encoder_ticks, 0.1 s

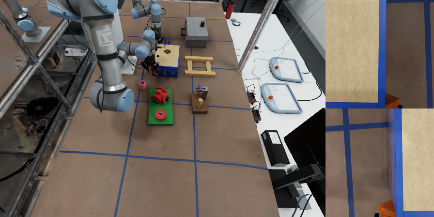R joints 18 -69 114 -93 104 -9, 275 -159 68, 0 0 -100, 100 -6 0, 27. L joints -20 -111 -113 -90 -105 17, 291 179 67, -1 0 -100, -100 5 1, 27. Camera 421 -1147 986, -3 58 -82, 100 6 1
2252,1266,3345,989,3226,1943,27,1818,783,758,1024,858,2238,27

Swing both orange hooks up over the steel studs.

2273,1276,3346,977,3241,1927,27,1797,771,760,1037,842,2254,27
